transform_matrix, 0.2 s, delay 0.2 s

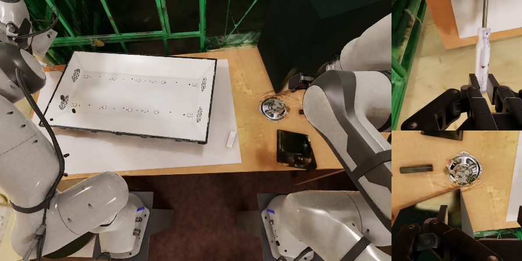R 338 -302 316, 32 -2 -95, 8 100 0, 89. L 645 797 131, 4 51 -86, -99 14 3, 18. Camera 3 1 833, 37 4 -93, 2 -100 -4
right matrix: -0.945 0.075 0.318 0.338 0.071 0.997 -0.023 -0.302 -0.319 0.001 -0.948 0.316; gripper: 0.089
left matrix: -0.141 -0.989 0.044 0.645 -0.847 0.143 0.511 0.797 -0.512 0.035 -0.858 0.131; gripper: 0.018

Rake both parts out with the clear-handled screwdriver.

right matrix: -0.977 0.145 0.158 0.330 0.143 0.989 -0.028 -0.250 -0.160 -0.004 -0.987 0.265
left matrix: -0.160 -0.986 0.051 0.651 -0.945 0.168 0.282 0.769 -0.287 -0.003 -0.958 0.078; gripper: 0.000
